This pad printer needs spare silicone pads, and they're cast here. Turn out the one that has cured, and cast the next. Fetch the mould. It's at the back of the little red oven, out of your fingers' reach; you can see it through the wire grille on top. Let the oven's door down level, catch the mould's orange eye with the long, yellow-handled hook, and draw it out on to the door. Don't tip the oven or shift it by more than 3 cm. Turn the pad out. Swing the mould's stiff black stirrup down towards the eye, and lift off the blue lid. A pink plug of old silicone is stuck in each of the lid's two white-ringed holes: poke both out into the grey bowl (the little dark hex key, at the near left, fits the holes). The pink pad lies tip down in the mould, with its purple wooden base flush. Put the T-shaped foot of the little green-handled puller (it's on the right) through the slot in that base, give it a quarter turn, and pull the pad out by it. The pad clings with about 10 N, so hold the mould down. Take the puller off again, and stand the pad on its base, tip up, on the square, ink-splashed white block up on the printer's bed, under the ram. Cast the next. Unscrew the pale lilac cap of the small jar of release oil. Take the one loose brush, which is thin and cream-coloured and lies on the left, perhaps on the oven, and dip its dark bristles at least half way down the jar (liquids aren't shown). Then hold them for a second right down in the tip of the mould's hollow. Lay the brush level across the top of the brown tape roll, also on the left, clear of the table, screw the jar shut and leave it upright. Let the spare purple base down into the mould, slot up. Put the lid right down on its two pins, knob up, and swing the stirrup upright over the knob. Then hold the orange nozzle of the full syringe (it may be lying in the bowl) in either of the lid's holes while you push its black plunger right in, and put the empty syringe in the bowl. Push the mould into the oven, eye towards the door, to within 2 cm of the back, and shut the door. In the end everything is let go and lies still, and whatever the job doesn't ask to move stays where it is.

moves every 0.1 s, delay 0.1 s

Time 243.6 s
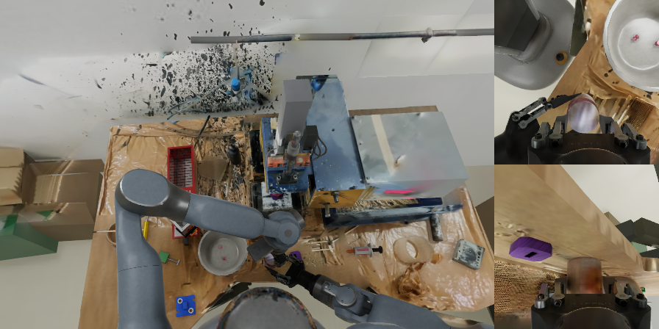C562 R525792311427547550444500417052e645707240 L527782313500600501445499583047e442672321

hold
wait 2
L500500500500500500521
L500500500500500500521
L500500500500500500518
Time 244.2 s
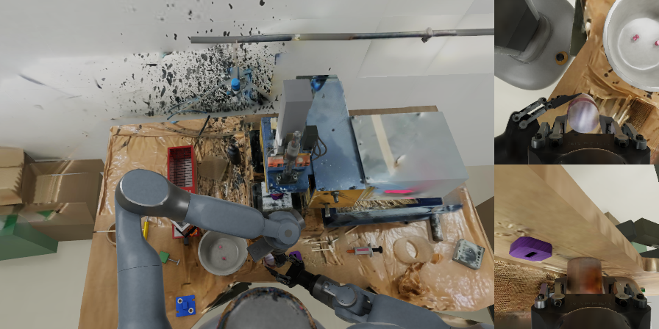C562 R525792311427547550444501417052e645707240 L527782313500600501445499583061e442671321

L500499500500500500505e503490500
L500477500e502470496
L499455502
L501444504
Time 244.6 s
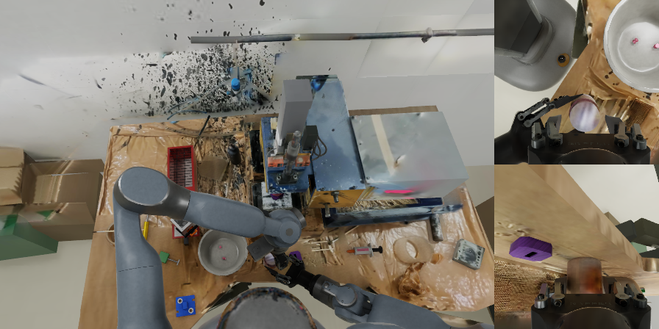C562 R525792311427547550444501417052e645707240 L527773312500600500445500583066e445659318

L499445503
L496467506e518435473
L495490506503500502500
L497502500
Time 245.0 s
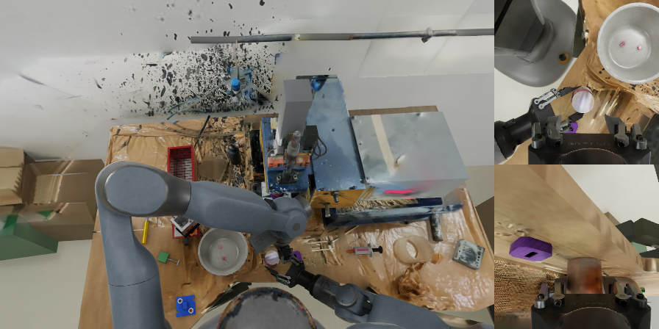C562 R525792311427547550444501417052e645707240 L528759313500600501445499584066e449636310

Le497503501
Le496503501
hold
hold
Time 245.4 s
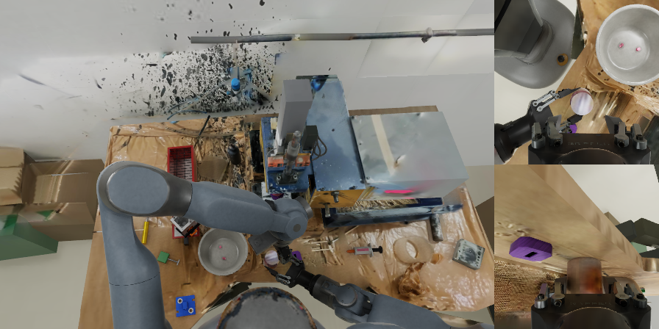C562 R525792311427547550444501417052e645707240 L528759313500600502446499584066e449636310

hold
R500499500500500500529
R500499500500500500529
R500499500500500501525
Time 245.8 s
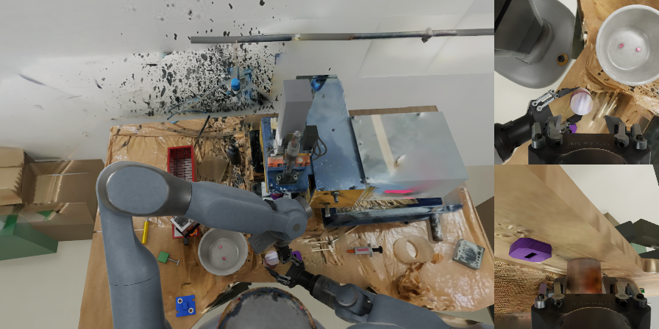C562 R525792311427548549444500417072e645707240 L527759313500600502445499584066e449636310

R499497501500500501509
R507492497
R512488494
R511487494
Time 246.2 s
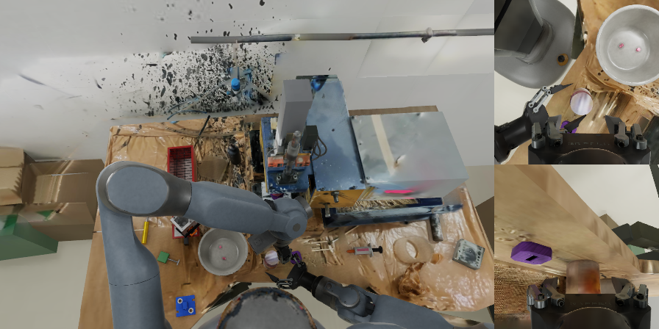C562 R528791309427548548445500417080e646703240 L527759313500600502445499584066e449636310

R504490498
R503491499
R505490499
R505491498
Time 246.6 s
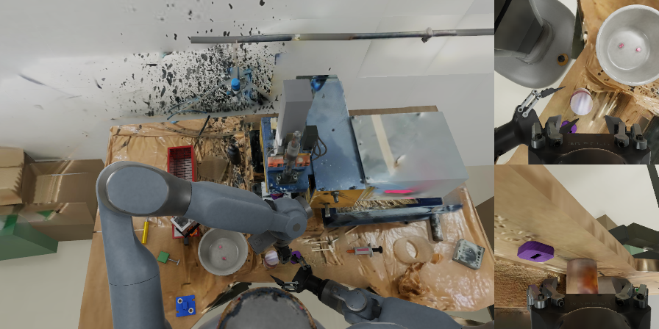C562 R531789307427548548445500417080e648697241 L527759313500600502445499584066e449636310

R503492499
R502492499
R503492500
R503492499
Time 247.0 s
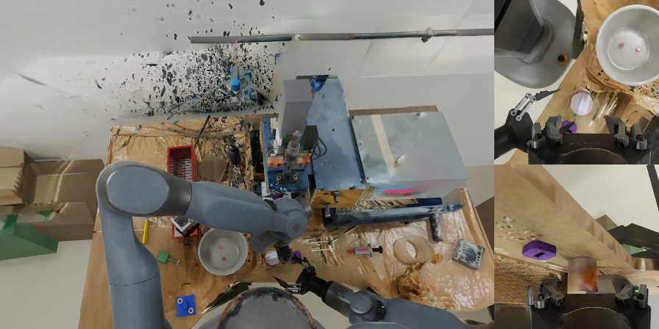C562 R533788305427548548445500417080e649693242 L527759313500600502445499584066e449636310

R502493499
R500494500
R498495501
R498495502
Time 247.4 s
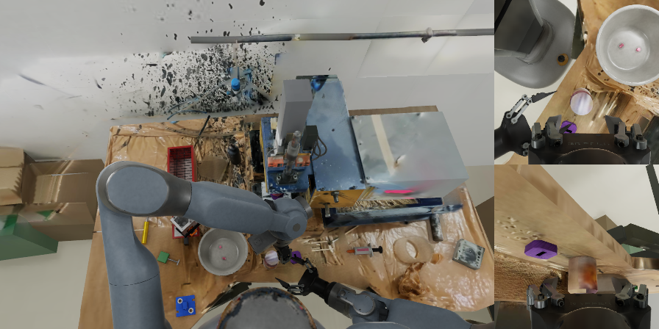C562 R534787305427548548445500417080e649690243 L527759313500600502445499584066e449636310

R498496502
R498496502
R498496502
R498496502
R498496502
R498497501
R498497501
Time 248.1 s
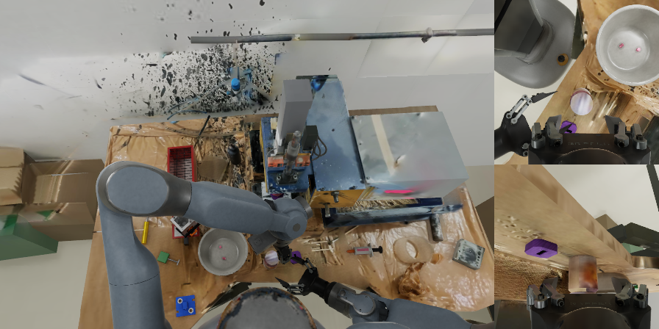C562 R534786305427548549444500417080e649690243 L527759313500600502445499584066e449636310

R499498501
hold
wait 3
L487499504499492500522
L475498509499484499522
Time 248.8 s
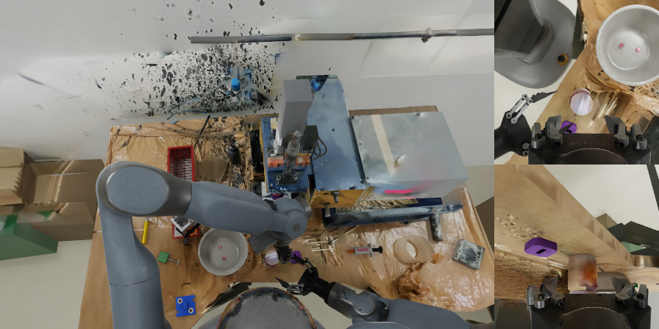C562 R534786305427547549444500417080e649690243 L526759313500600500441500581072e447635309

L468498514501481500515
L469499511500481501500
L469499511500482501500e471503493
L468498512500482501500e467507493
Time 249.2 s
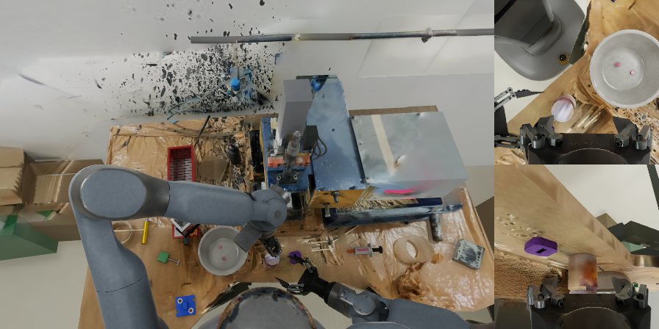C562 R534786305427547549444500417080e649690243 L513758320500600501421499561088e437633305

L471499509499482500500
L470499510499482500500
L469498512500481500500
L469498512500481500500
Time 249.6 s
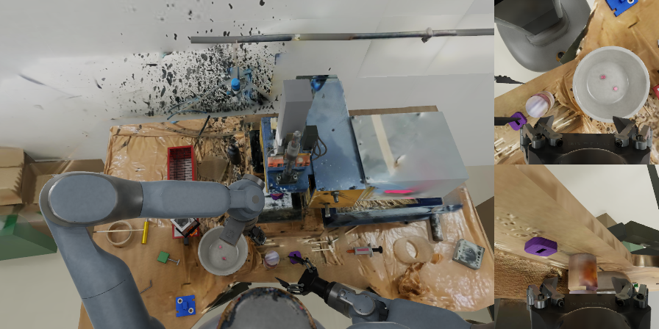C562 R534786305427547549444500417080e649690243 L500758325500600500407500537088e426634302

L469498511500482501500
L469499512500482501500
L470498512500482500500e477504487
L469498512500481500500e477505487
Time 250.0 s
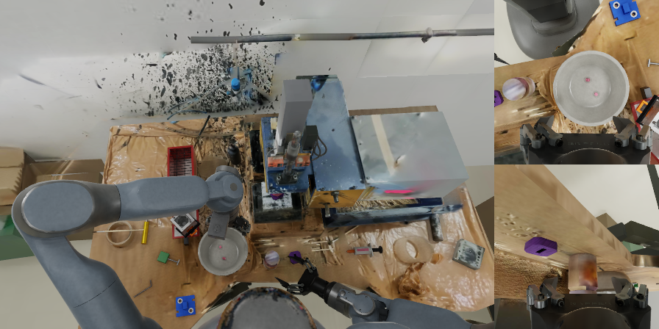C562 R534786305427547549444500417080e649690243 L487757329500600499401500511088e417633296

L470498512499481500500
L470498513499481501500
L469497515500481501500
L469497514500481500500
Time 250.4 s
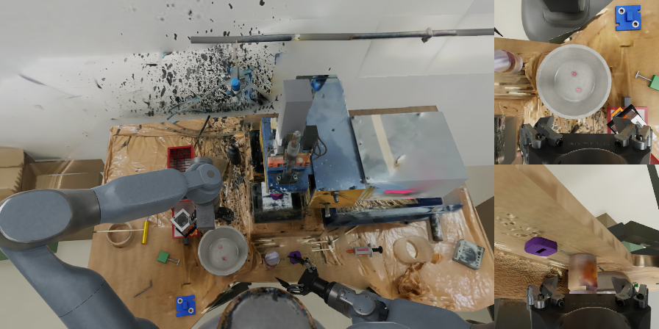C562 R534786305427547549444500417080e649690243 L474756334500600498401500483088e409635291

L469498514500481500500
L469498514500481501500
L469497513500481501500
L469497514500481501500
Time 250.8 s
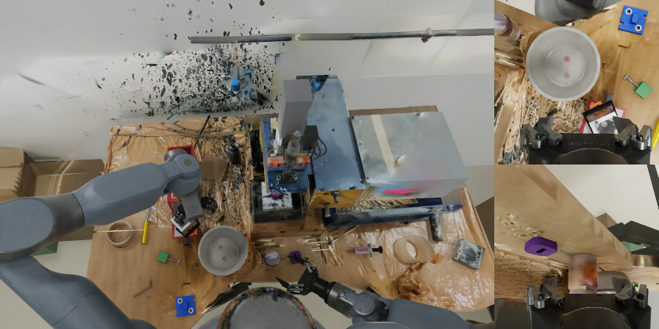C562 R534786305427547549444500417080e649690243 L462756339500600497410499456088e403636287

L471498513500483500500
L475498511500486500500
L480498509500488501500
L489498506501493501500
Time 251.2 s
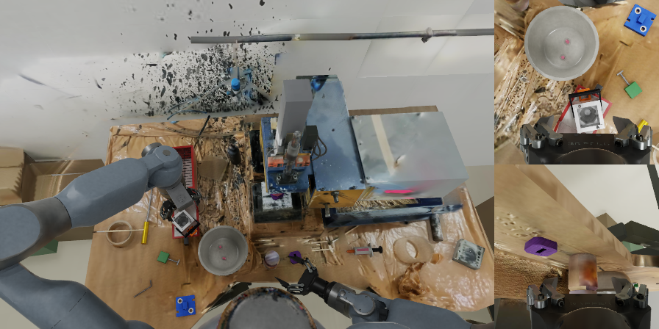C562 R534786305427547549444500417080e649690243 L452755342501600496422498438088e399637283

L490498505501495500500
L489499505500494500500
L489499505500494500500
L491499505500495500500
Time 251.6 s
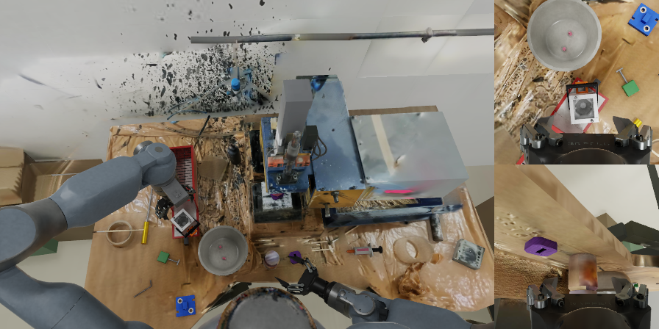C562 R534786305427547549444500417080e649690243 L448755344501600497426498432088e398637282

L492499504500496500500
L493499504500497501500
L494500503500497501500
L494499503500497500500
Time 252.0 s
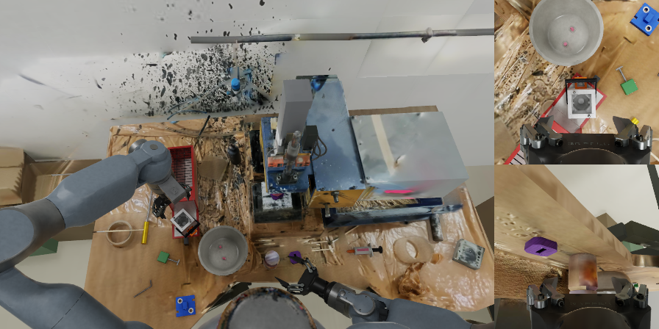C562 R534786305427547549444500417080e649690243 L446755345501600496430498429088e398637282

L494499502500497500500
L495500502
L497499502
L498499502
